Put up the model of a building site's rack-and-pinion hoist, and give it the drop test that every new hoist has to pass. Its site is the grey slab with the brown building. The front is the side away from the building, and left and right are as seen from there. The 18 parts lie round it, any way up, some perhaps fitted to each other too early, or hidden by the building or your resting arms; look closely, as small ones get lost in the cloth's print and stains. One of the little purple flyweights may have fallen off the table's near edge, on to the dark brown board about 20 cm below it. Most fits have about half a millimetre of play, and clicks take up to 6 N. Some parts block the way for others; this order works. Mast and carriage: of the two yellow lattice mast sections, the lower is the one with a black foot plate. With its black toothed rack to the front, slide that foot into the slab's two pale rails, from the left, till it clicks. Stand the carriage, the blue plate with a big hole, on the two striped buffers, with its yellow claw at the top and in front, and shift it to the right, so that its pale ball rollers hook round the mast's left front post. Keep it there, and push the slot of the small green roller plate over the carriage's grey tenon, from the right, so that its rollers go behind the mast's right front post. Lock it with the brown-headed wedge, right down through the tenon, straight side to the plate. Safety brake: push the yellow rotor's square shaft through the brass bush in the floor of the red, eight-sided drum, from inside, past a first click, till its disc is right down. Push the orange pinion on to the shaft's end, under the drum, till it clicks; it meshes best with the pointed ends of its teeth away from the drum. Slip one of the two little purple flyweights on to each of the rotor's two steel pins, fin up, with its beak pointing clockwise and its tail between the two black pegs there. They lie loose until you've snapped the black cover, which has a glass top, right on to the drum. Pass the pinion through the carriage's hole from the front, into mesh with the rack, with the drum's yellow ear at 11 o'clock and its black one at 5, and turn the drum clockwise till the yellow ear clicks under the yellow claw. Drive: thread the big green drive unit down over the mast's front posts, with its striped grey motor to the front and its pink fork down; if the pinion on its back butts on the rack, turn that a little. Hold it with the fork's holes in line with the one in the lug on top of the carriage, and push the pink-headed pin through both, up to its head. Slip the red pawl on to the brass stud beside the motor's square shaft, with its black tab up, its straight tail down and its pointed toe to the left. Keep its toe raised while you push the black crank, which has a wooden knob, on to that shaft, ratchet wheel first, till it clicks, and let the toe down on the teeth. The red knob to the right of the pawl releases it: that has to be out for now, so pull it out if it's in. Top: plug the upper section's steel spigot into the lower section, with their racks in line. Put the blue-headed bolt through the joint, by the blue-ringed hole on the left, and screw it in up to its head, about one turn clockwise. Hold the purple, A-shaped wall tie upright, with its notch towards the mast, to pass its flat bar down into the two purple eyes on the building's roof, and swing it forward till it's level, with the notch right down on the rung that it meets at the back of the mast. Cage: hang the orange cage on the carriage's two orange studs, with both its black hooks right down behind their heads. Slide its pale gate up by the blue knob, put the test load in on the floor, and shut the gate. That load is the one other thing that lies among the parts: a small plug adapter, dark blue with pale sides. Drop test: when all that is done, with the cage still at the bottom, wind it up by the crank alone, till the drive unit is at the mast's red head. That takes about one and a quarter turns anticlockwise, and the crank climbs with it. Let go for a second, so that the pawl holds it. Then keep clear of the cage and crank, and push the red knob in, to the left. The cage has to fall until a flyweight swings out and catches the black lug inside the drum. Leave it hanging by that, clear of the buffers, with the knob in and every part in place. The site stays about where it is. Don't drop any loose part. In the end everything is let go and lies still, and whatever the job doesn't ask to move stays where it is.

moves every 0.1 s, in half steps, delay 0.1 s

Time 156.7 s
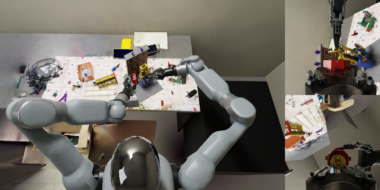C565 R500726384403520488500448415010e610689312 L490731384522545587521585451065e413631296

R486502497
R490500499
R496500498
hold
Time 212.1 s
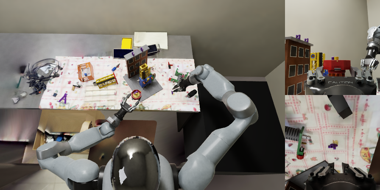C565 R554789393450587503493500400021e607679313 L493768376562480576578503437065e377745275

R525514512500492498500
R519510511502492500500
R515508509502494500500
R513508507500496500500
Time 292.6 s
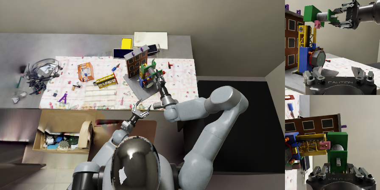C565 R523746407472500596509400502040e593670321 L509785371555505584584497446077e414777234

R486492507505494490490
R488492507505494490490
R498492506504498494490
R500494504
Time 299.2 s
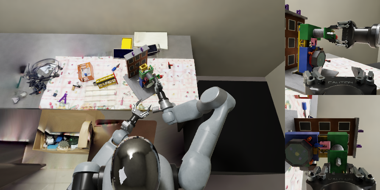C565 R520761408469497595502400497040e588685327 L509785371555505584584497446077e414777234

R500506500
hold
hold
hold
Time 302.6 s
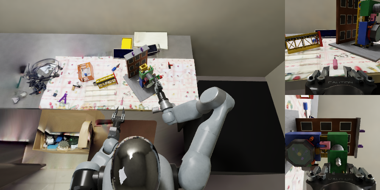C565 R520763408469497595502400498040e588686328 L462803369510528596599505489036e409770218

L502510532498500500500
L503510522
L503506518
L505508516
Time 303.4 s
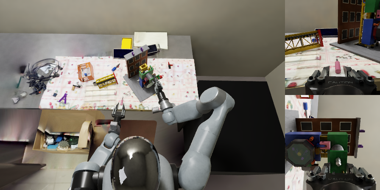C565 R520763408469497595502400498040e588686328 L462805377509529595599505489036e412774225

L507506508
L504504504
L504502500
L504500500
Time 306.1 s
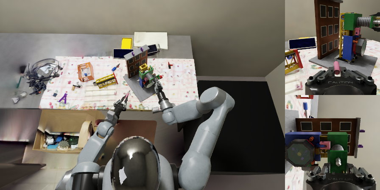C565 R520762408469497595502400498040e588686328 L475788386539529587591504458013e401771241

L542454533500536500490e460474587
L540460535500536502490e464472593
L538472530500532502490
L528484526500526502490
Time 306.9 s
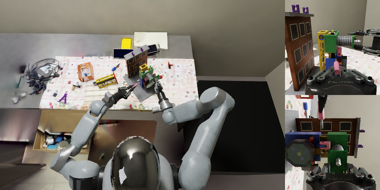C565 R520762408469497595502400498040e588686328 L490774395571529565566505425013e393764268

L513500513500510500490
L511500511500510500490
L513502507500510502490
L511500509500508502490
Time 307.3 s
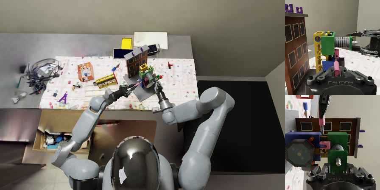C565 R520762408469497595502400498040e588686328 L493774397576528559560504420013e394763273

L511500509500508500490
L507502508
L502504504
L502504500
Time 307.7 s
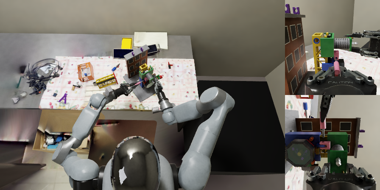C565 R520762408469497595502400498040e588686328 L494773398578528555557504418014e394762277

Le494494504
Le494494504
hold
hold
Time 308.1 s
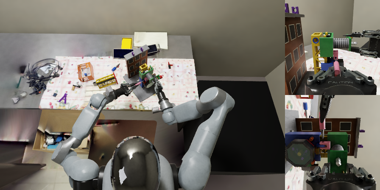C565 R520762408469497595502400498040e588686328 L495773398579528555556504417014e394761277

hold
L504500506
L509500509498502500490
L511500507
L504502504
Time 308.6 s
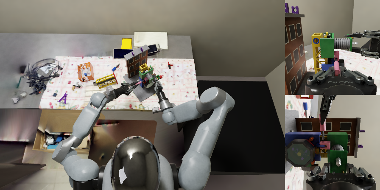C565 R520762408469497595502400498040e588686328 L496773400579529555556504417014e394761279

L504502498
L502500498
hold
hold
hold
L504500498
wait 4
L502502500
L502504500
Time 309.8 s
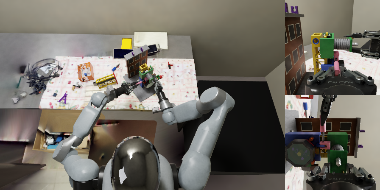C565 R520762408469497595502400497040e588686328 L496773400579529554556504417014e395761279

L504504502
L506502506
L509502507
L509500507
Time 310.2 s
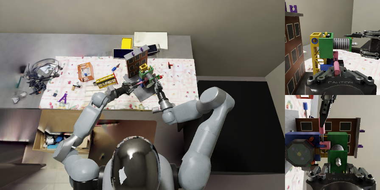C565 R520762408469497595502400497040e588686328 L498774400579529554556504417014e396762280

L504502504
hold
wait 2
L506500506
L513500509
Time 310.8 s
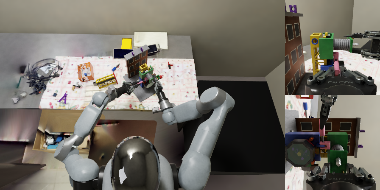C565 R520762408469497595502400497040e588686328 L499774401579529554556504417014e397762281

L509500507
L508500505
L511500507498500502490
L509500507
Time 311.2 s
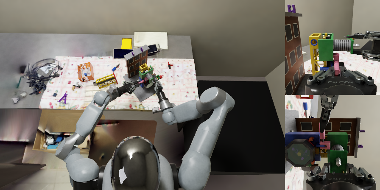C565 R520762408469497595502400497040e588686328 L501774402579529554556504417014e398762283

L509500507
L509500507
L506500506
hold
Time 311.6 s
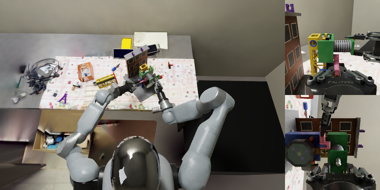C565 R520762408469497595502400497040e588686328 L502774403579530554555503417014e399762284

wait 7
R500500500500500500514 L500500500500500500514
R500500500500500500512 L498500500500500500512
R500500500500500500510 L498500500500500500509
R504504502
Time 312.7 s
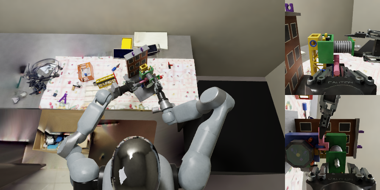C565 R520762407468496595503400497049e588686328 L503774403579530554555503417023e399762284

R504504502
R504504502
R504504502
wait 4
R510502471 L477492485
R518502443 L452482469
R525506446500494500500 L445466482498500502500
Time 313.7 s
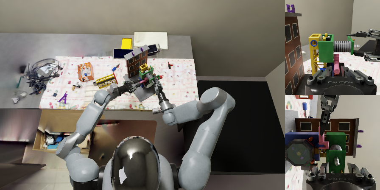C565 R521762404469496595502400497050e589686327 L499773402579530554555503417024e397761283

R524508466500486500500e546498471 L454450501494502504500
R525504484500488498500e548498469 L465450510
R530504498498486498500 L465452516496500504500e469460522
R527502508500480500500 L465452518492500505500e468450530
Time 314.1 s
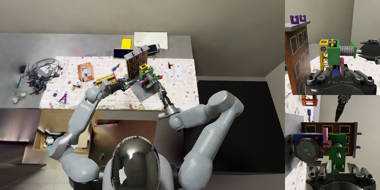C565 R525764398460497591503400498050e597685322 L490765401578534552555502416024e391756283

R535502516502480498500 L458442527494500506500
R527502512502486498500e532498476 L473468518494502504500
R527500510502486498500e536502472 L475468518494502504500
R525500510500484500500 L473468518492500505500e478452526
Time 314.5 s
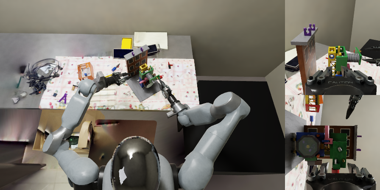C565 R529764399447497585502400498050e601682319 L483755405578539550554500416024e386747289

R527504512500486498500 L471460520496500502500e476446524
R521500511502488498500 L475476514496500504500
R516502507500490498500 L483484511494500504500
R514500505e517506487 L491486509
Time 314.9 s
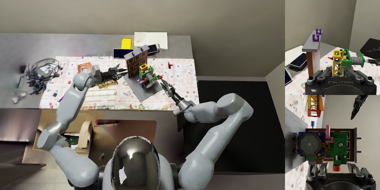C565 R533765400438498578502400499050e603682317 L478748409577543548554499416024e383739293

R516500507502492500500e519508485 L494494504e484470505
R516498507502488502500 Le482470499
R519500509502488500500 L498506500
R518502507500490498500 L502506500
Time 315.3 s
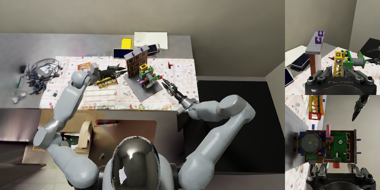C565 R535765401432497573503400499050e605683315 L477746410576543548554498416024e380734294

R518506507500490498500
R516504507500488498500e510512493 Le488476501
R512502505500492498500e511512491 Le484472501
R508498505 L498504498
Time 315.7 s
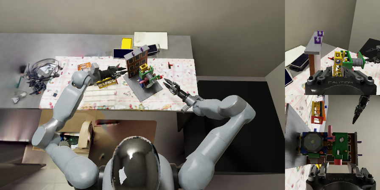C565 R538766402426499567501400500050e606683315 L477746410577543548554498416024e379732294

L502504498
hold
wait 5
R491500511498500500493
R483500517498500500493
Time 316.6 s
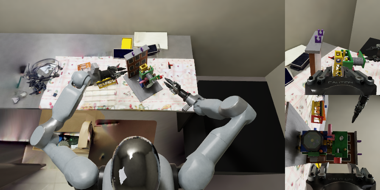C565 R538766403426499567501400500050e606684315 L477747410576544548554498416024e379731294

R479498517498500500494
R483500515
R487498513
R489498511
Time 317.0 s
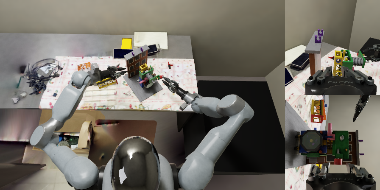C565 R535766406426500568501400501044e604684316 L477747410576544548554498416024e379731294

R489500511
R487500511
R487500511
R492500507
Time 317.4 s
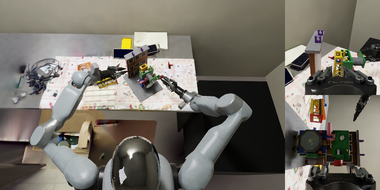C565 R533766408426500568501400502044e603684317 L477747410576544548554498416024e379731294

hold
hold
hold
R500500500500500500460
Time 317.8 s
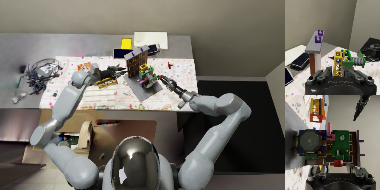C565 R532766409426500568501400501044e602685318 L477747410576544548554498416024e379731294

R500500500500500500460
R500500500500500500468
R500500500500500500479
R500500500500500500479
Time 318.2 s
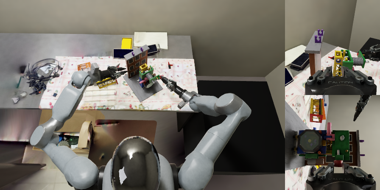C565 R532766409426500568501400501022e602685318 L477747410576544548554498416024e379731294

R500500500500500500479
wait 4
R504500504
R508500505
R513500507
R515500509
R512500505
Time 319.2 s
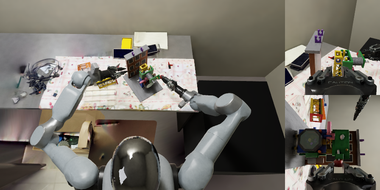C565 R533766409426500567502400502022e602685318 L477747410576544548554498416024e379731294

R508500503
R508500503
R508500503
R508500503
R508500503
R508500503
R506500504
R504500502
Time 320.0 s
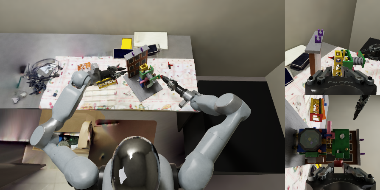C565 R534766410426500567502400502022e602685318 L477747410576544548554498416024e379731294

hold
hold
hold
R500500500500500500514
R500500500500500500512
